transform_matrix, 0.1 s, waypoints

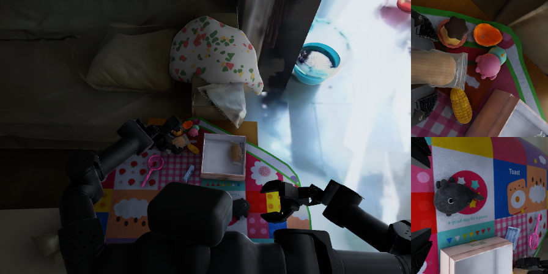R 257 -240 97, 4 71 -70, 100 -5 0, 82. L 552 98 13, 28 -41 -87, -83 -56 0, 42. Camera -39 -16 1307, 44 -1 -90, 1 -100 1
right matrix: 0.040 0.999 0.037 0.257 0.701 -0.054 0.711 -0.240 0.712 -0.003 -0.702 0.097; gripper: 0.082
left matrix: 0.487 -0.827 0.281 0.552 -0.717 -0.562 -0.412 0.098 0.499 -0.001 -0.867 0.013; gripper: 0.042

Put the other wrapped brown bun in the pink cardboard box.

right matrix: 0.032 0.999 0.040 0.257 0.700 -0.051 0.712 -0.240 0.713 0.005 -0.701 0.097
left matrix: 0.490 -0.826 0.278 0.551 -0.717 -0.563 -0.410 0.100 0.496 0.001 -0.869 0.072; gripper: 0.000
